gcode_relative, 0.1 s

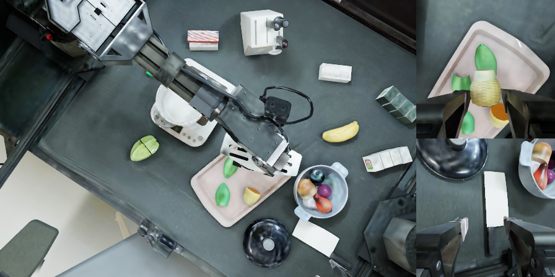R -162 -322 72, 36 35 -86, 92 -2 38, 43. L -44 -62 73, 0 -4 -100, 27 -96 4, 34. Camera -108 8 731, 8 6 -99, 54 -84 -1

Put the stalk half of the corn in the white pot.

T1 G91 G1 X-2.7 Y8.1 Z0.5 A0.3 B2.4 C0.3 S43.5
T2 G91 G1 X1.3 Y12.0 Z5.5 A0.4 B0.0 C0.0 S22.9
